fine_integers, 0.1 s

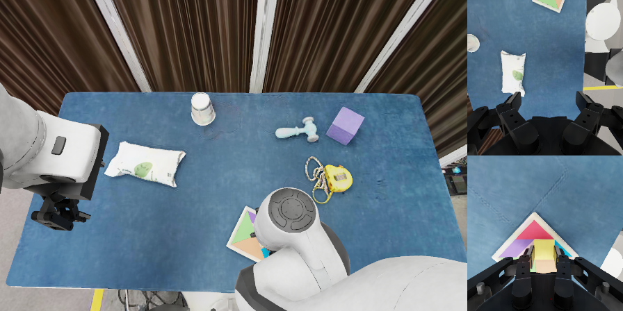R 315 -79 39, 0 0 -100, -92 -39 0, 31. L 336 252 311, 2 -1 -100, -100 -1 -2, 85. Camera 221 1 761, 40 3 -92, 8 -100 0
31506,-7919,3855,26127,-17386,5,3063,33583,25222,31071,-22244,22103,-287,8490

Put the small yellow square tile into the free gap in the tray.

31351,-7900,3682,26170,-17332,-1,21,33582,25222,31071,-22244,22103,-287,8489
